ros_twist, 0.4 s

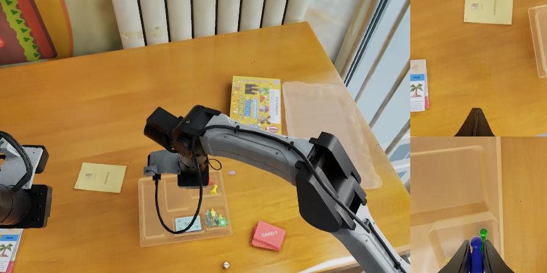R 376 10 51, 16 -1 -99, 96 -21 16, 12. L 295 304 221, 35 -9 -93, -27 -96 0, 0. Camera -34 85 835, 54 -14 -83, -25 -97 0

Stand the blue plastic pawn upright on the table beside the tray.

right_twist: {linear: {x: -0.096, y: 0.058, z: 0.032}, angular: {x: 0.61, y: -0.27, z: -0.24}}
right_gripper: {position: 0.000}
left_twist: {linear: {x: 0.000, y: 0.000, z: 0.000}, angular: {x: 0.00, y: 0.00, z: 0.00}}
left_gripper: {position: 0.000}
